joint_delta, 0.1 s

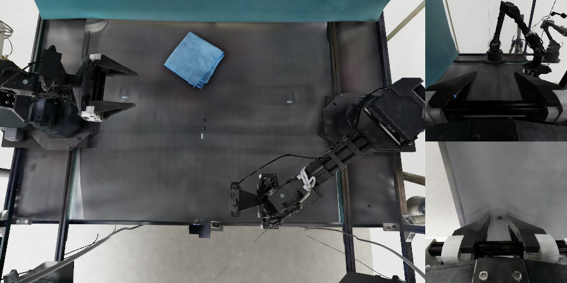R joints 40 19 20 0 51 39, -251 -175 12, 0 1 -100, 100 1 0, 26. L joints -2 -55 68 -1 -12 0, -4 175 295, -2 -100 -1, -100 2 1, 69. Camera -268 -18 925, 22 1 -98, 1 -100 0

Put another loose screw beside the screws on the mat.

R500501504500500500495
